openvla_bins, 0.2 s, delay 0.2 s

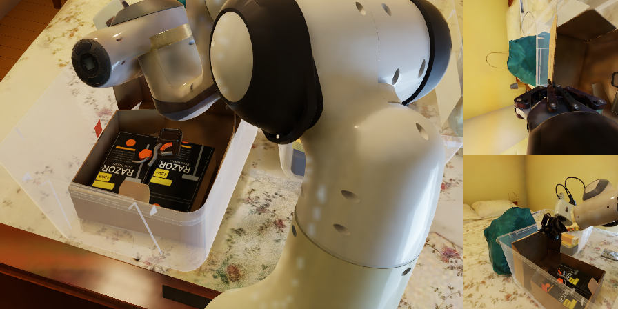R -120 -235 1056, 23 -31 92, -13 93 35, 2. Camera 936, 0 -66 -75

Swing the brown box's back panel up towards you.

128 128 128 128 128 128 1
